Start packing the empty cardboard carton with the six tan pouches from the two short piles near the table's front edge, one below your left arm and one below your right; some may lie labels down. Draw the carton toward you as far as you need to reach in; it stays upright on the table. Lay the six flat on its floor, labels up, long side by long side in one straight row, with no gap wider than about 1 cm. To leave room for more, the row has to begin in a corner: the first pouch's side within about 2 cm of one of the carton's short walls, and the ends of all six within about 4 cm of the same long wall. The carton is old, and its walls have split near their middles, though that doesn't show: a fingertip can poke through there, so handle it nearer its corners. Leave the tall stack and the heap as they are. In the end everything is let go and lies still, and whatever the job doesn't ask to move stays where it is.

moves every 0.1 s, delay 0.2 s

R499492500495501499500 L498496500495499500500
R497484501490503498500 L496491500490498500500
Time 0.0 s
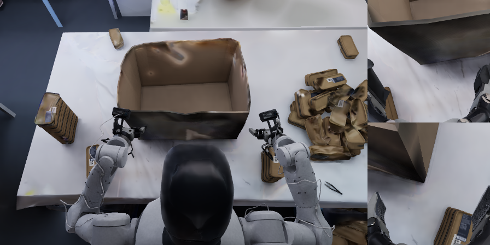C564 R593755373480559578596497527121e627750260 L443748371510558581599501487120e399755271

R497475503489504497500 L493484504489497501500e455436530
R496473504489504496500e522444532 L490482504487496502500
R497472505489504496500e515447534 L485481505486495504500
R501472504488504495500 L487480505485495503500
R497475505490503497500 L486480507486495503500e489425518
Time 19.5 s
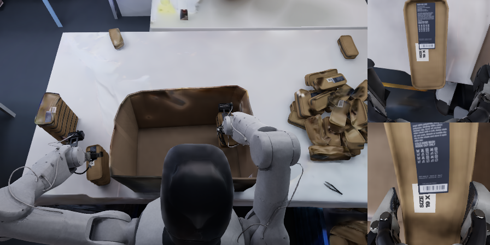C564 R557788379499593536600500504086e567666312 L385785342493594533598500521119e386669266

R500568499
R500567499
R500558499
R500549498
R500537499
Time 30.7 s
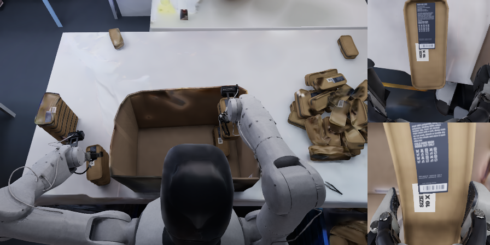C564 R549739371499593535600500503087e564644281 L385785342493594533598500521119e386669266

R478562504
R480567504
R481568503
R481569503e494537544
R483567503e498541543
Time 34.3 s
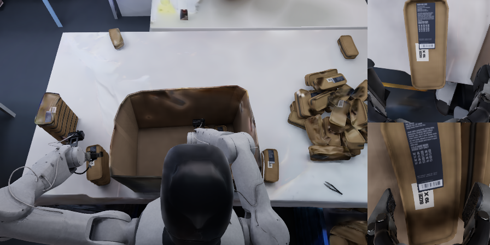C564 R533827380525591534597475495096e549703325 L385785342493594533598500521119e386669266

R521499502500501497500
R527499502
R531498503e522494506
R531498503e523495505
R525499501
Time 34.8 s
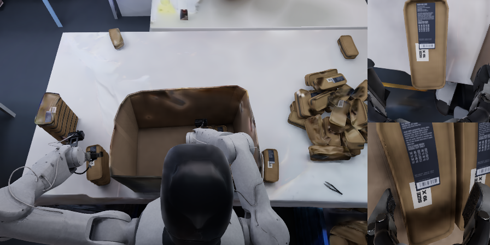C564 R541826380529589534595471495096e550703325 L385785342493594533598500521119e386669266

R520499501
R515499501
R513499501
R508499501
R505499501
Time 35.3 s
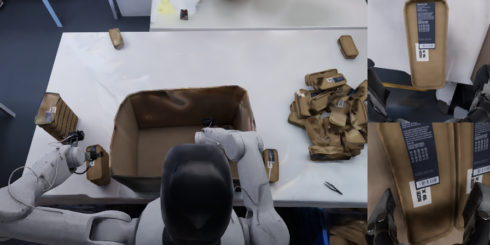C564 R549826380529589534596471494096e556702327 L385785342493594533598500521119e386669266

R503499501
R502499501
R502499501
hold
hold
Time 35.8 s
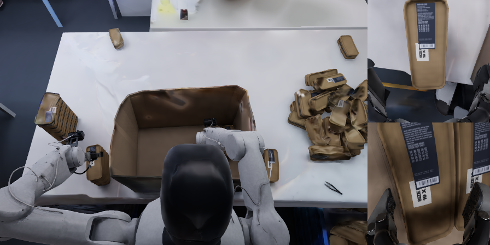C564 R550826380529589534595471494096e557701327 L385785342493594533598500521119e386669266

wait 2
R495498500
R491497500
R491491499
R494485499500500502500
R498469498500498508500
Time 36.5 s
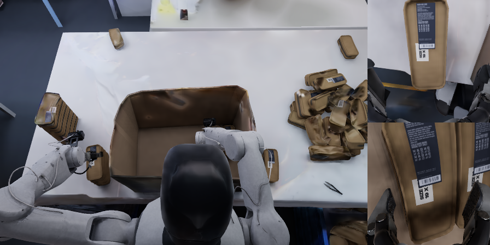C564 R549824380530589534595471494096e558698326 L385785342493594533598500521119e386669266

R501456496499495513500
R504444497500496513500
R503441496500497512500
R501437496500496511500
R502434495500496510500
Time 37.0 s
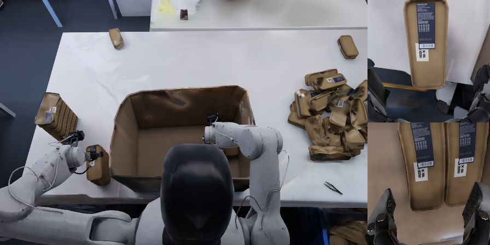C564 R549803378511593534599489500096e568679320 L385785342493594533598500521119e386669266

R502431496501498507500
R502431496501499504500
R499430496
R498429496
R500430496
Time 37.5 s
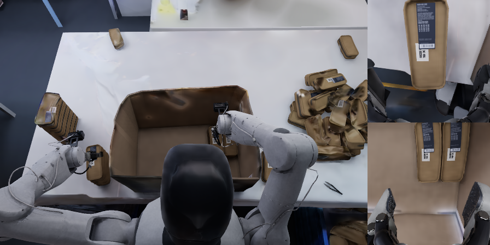C564 R550771374499594533600499504096e579658303 L385785342493594533598500521119e386669266

R501431496
R508439495
R515445496502501501500
R526456493502502501506
R533463492502501500506
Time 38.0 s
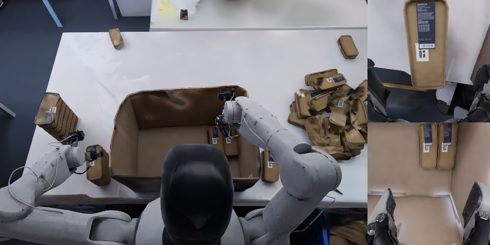C564 R554740370499594533600499504096e583646285 L385785342493594533598500521119e386669266

R544476488501501500508
R551484487500502501505
R559493485500503501507e522501473
R563497485501503500505e522503474
R565501484500503500507
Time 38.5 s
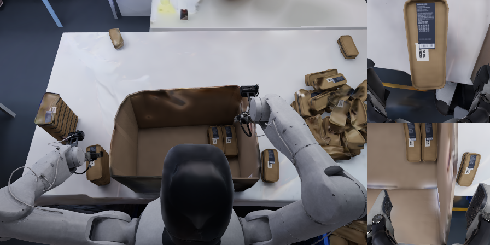C564 R576728364500594535600500502107e593645270 L385785342493594533598500521119e386669266

R563502484500503501505
R556510486500503501507
R549517487500503501505
R540528488500504501500
R534535488500504501500
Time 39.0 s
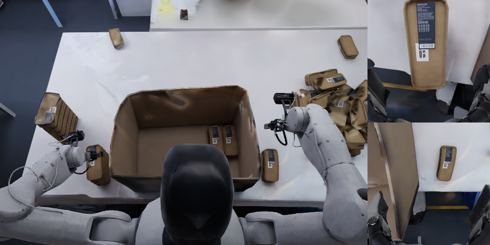C564 R607732356501594535600499498118e603648261 L385785342493594533598500521119e386669266

R523546489499503501500
R516554490499504500500e510508514
R509564489498504500500e510510522
R506569489498503500500
R504571489498503501500
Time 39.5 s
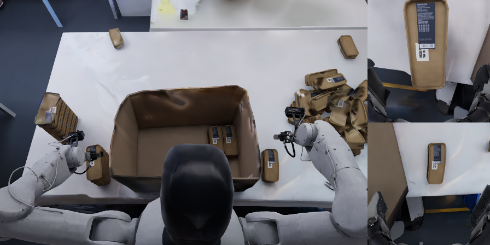C564 R619755352504593536600499491118e611654264 L385785342493594533598500521119e386669266

R503571489498504501500
R503570489498504501500
R502568489498503501500
R503564490498503501500e514535531
R504561491499504501500e512537529
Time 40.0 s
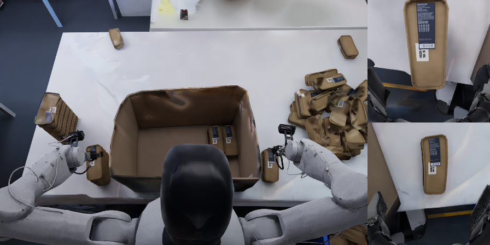C564 R621789349506593535599499485118e620667277 L385785342493594533598500521119e386669266

R504547493499503500500
R502534493
R501516498
R501506499
hold
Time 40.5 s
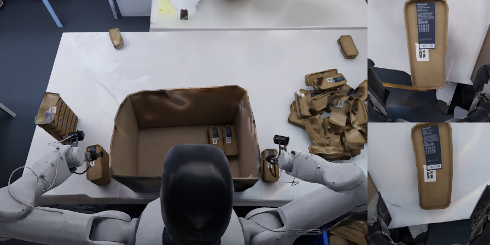C564 R622809345507594534598500481118e625680286 L385785342493594533598500521119e386669266

hold
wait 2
R500513501
R501526501500498500500
R501537499499497500500
R501541499499497500500
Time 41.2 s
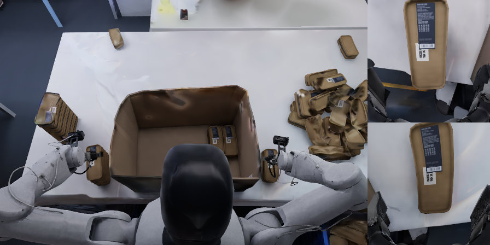C564 R623814346507594535598500482118e626684289 L385785342493594533598500521119e386669266

R500538498
R501533497
R500526498499500501494
R500522498499500500494
R500512499500500500460
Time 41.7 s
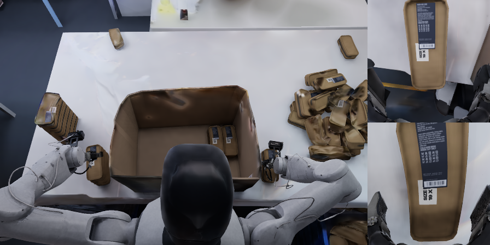C564 R623830347505594534599500485117e627696295 L385785342493594533598500521119e386669266

R500504499500500500460
R500500500500500500460
R498500500500500500472
R498500500500500500473
R498500500500500501473
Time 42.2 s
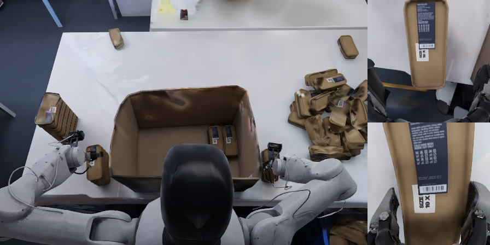C564 R623833346506594534599499485088e626700296 L385785342493594533598500521119e386669266

hold
R499493500
R499487500
R500480501
R501477501
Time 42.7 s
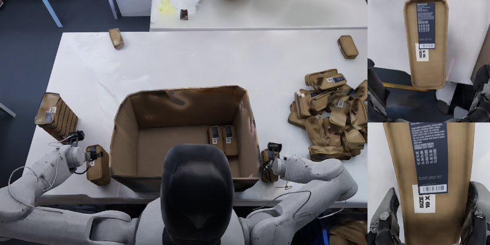C564 R623831346505594534599500485087e627698295 L385785342493594533598500521119e386669266

R501478502
R501481502e497483496
R501489501e497489500
R501495501
hold
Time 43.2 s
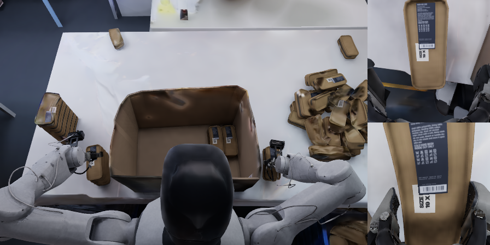C564 R623822346505594534599500485087e627691293 L385785342493594533598500521119e386669266

hold
hold
R499490501
R497481502500499499490
R493461505501498499490
R491447505501498500490
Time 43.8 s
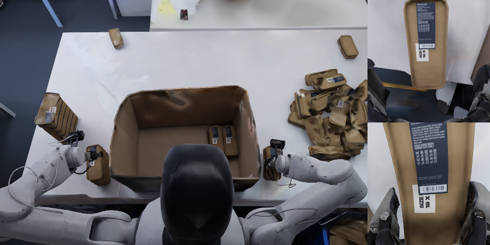C564 R622819346505594534599500485087e625686291 L385785342493594533598500521119e386669266

R490438508501497500490
R490435509
R490432509501497499490
R489431508502497499490
R490430508502497499490
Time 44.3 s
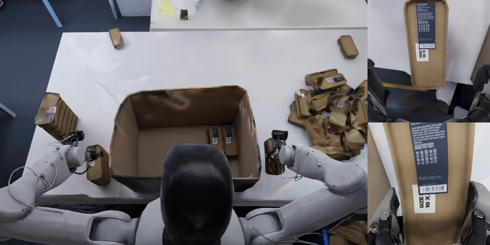C564 R617790348503594533599500490087e618667281 L385785342493594533598500521119e386669266

R489430508501497500490e471465470
R490430509e471469471
R491430510502498498490
R486434511503497499490
R482438511502497499490
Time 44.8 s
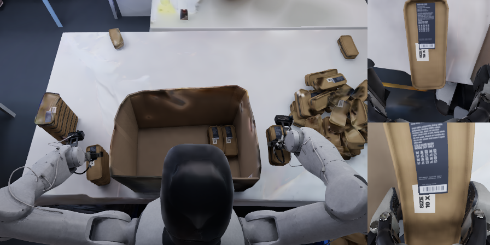C564 R610756351502595532600500494087e606651268 L385785342493594533598500521119e386669266

R474449512502497499490
R468456514502497499490
R459468514
R453475516501498500490
R445488516500497500490
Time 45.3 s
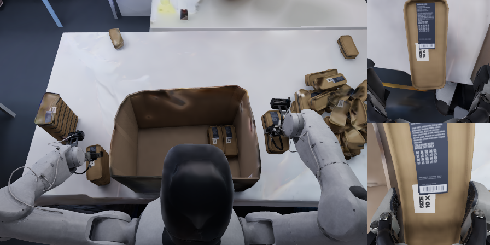C564 R596732357501594534600500498087e596645263 L385785342493594533598500521119e386669266

R440494517500497499490e469493521
R437501517500497499490e467495525
R438505518
R442514516500497499490
R446521514500497499490
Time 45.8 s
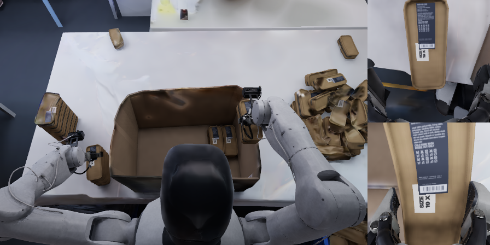C564 R566730365500594535600500501087e583642272 L385785342493594533598500521119e386669266

R453531511
R457538510
R465548507
R469555506
R473562504
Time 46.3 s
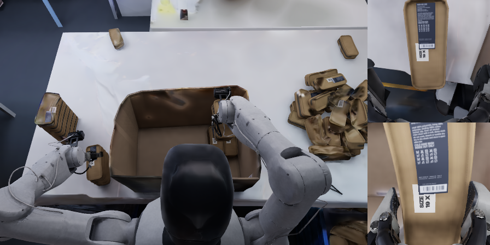C564 R543745372499593536600500503087e571647288 L385785342493594533598500521119e386669266

R474565504
R475567503
R475567503
R477566502
R479564502
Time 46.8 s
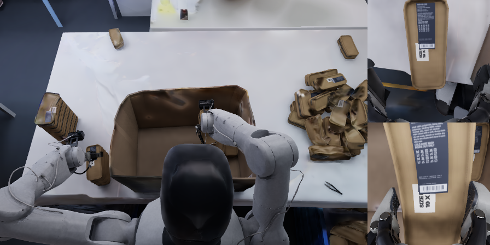C564 R530776376499593536600499503087e561661306 L385785342493594533598500521119e386669266

R483561502
R486558503
R490553503e496546522
R491551503e500546519
R495538501
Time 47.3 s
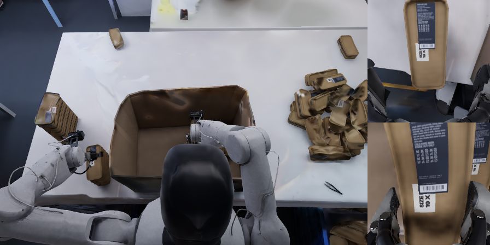C564 R522805378500594535600499504087e553680320 L385785342493594533598500521119e386669266

R498526500
R500511501
R500504501
hold
hold
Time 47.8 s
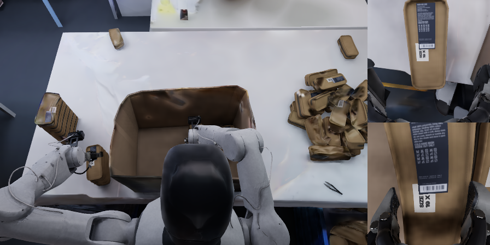C564 R520816378499594534600499503087e553693324 L385785342493594533598500521119e385670267

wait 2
R504507501 L500513499
R507515502500499500490 L501525498
R507523502 L502536496
R506527502 L503540498
R503526500e507525506 L502537497500499499495
R501522499e507523505 L501533498500499499495
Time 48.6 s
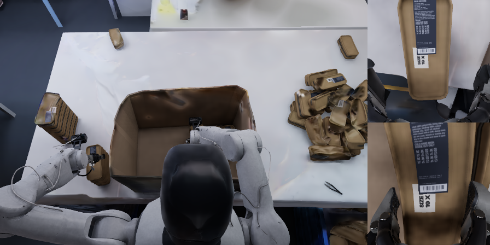C564 R523824379499594535600499504087e554698325 L386797342493594534598500520119e382677269

R500515499 L500526499500500500494
R500510500 L500521498
R500505501500500501514 L500511499499500500460
R501502501500500501510 L500504499499500500460
R501501500500500500507 L500500500500500500460
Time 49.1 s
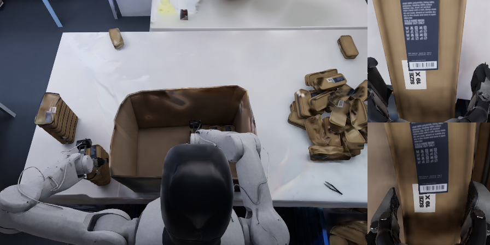C564 R523831379499594534600500505088e555705327 L386809342493594534598500521101e379687271

L501500500500500500471
L501500500500500500472
L501500500500500500472
L501500500500500500473
R500495501500503493500 L501494500
R500490502501506485500 L501487500
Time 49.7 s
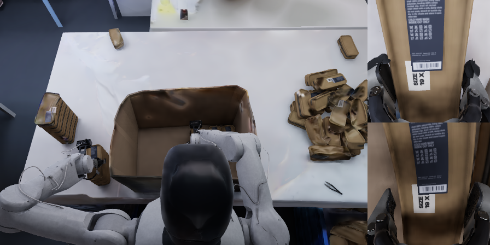C564 R523831379499594534600500505096e553706326 L386809342493594534598500521088e379687271

R496488502502506483500 L499480501
R496489500501505483500e476512493 L499476502
R504494500501503489500e490509497 L498478502
R508498499500502495500 L499481502
R516499499500502497500 L499490501
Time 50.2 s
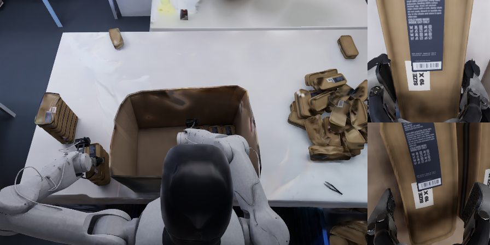C564 R524826380527590535596473495096e545708324 L386800342493594533598500521087e380682270

R518499500 L499496501
R516499501
R513499501
R506499500
R503500500
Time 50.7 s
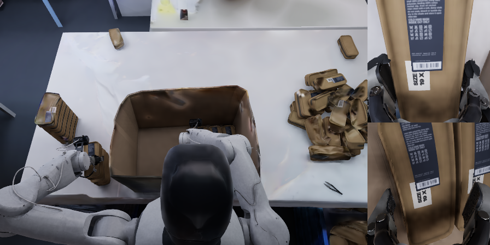C564 R531826380530589534595471493096e547707325 L386798342493594534598500521087e381679269

hold
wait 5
R497498500 L501489501
R492497500 L502479502500501500490
R492490499500499501500 L506459507501502500490
R494486498 L507445508501503500490
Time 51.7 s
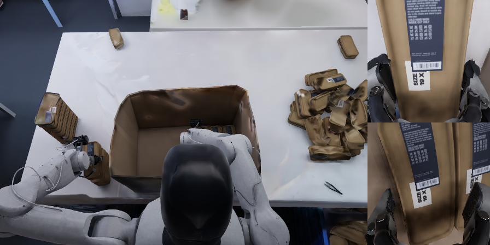C564 R531826380531589534595470493096e549704325 L386794342493594533598500520087e383674267

R499469498499497508500 L508435511501504500490
R501456497499495514500 L508433510501503501490
R506444498500496513500 L508431511502503501490
R506443496500496511500 L509429512502504500490
R508439495500496511500 L514434514502504501490
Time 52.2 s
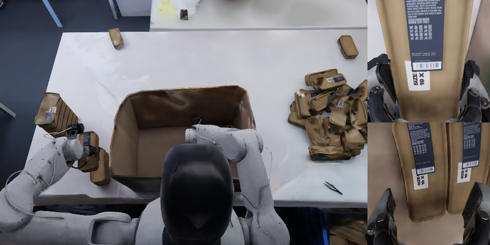C564 R532810378515593534599484498096e557689323 L391764345495594533599499515087e392659261

R511436495500496510500 L518440516502503501490
R512433496501497508500 L528451517501503500490
R513433496501499505500 L534459519501503501490
R513432496 L545472520501503501490
R514432496 L551481521501503500490
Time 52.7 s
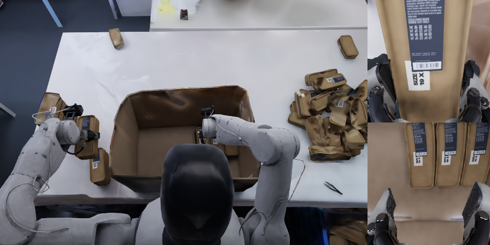C564 R538780375500594533600499504096e573665311 L402736352497594534599499510087e401650258

R515433496 L560492522500503500490e510496528
R516434496 L564498523e512497535
R521441496 L568505522499503500490
R527447496 L565509522499503501490
R535458495502500501507 L561518519499503501490
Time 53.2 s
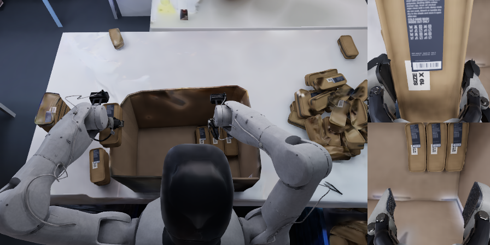C564 R547748372499594533600499504096e582650292 L432731362498594535600499508087e409647270

R539465495503500501507 L558524517e515509543
R548476492502500500509 L554534513e512516545
R553482492502500500506 L553541512
R558491492502501501508 L548550508
R562496492502501501506 L545556507499502500490
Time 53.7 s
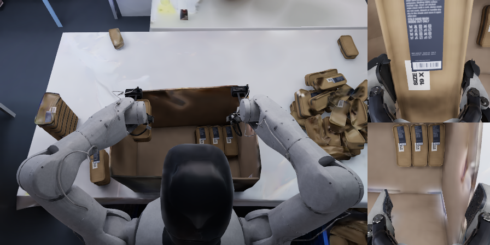C564 R569733368499593536600499505107e593647276 L461744370498594535600500506087e420651291

R558498489503501501508e522504472 L543560504
R553497487505501501505e519505469 L543560504
R549496487506502500506 L543560504
R546496487507502501500 L543560504
R529495487508501501500 L540560504
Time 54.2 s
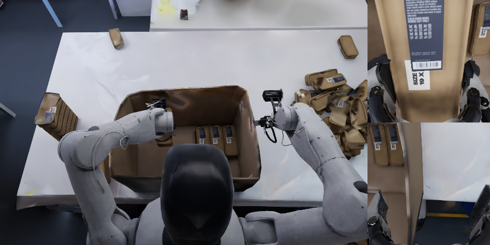C564 R598732362500591542600499503117e604649262 L483772374498594535600500504087e435665311

R513494487508501501500 L537559504
R502496492504500501500 L531557504
R499498498 L526555503
R498499500 L520553503
R498499500 L515550503
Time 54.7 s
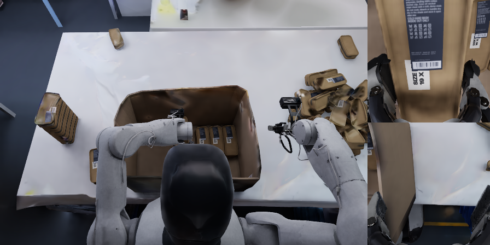C564 R606731358500587550600500501119e609652252 L500799377499594535600500504087e450686323

R498499501 L507538502
R498498501 L501527501
R499499500 L499513501
L499505500
hold
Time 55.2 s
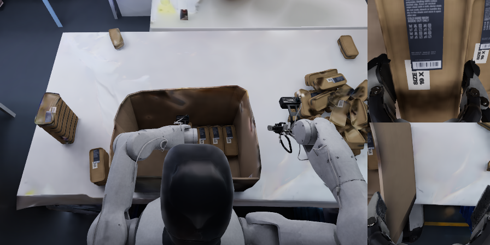C564 R606730358499587550600500501119e609652252 L504816378499594534600500504087e457700325

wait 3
L497509500
L495517500
L494525499
L497529499
L498527499
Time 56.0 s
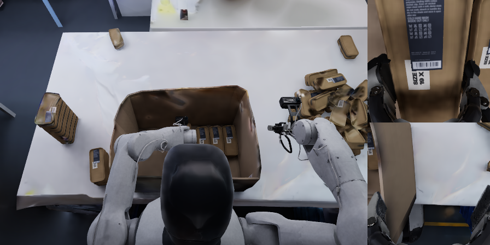C564 R606730358499587550600500501119e609652252 L502821379499594534600500504087e458705325

L499523499e499523499
L500515500e497518499
L501511498
L501505499500499499514
L501502499500499499510
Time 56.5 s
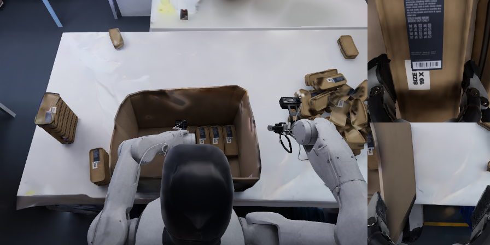C564 R606730358499587550600500501119e609652252 L502831379498594534600500504087e458714325

L501501499500500499507
hold
hold
hold
L501495500500503493500
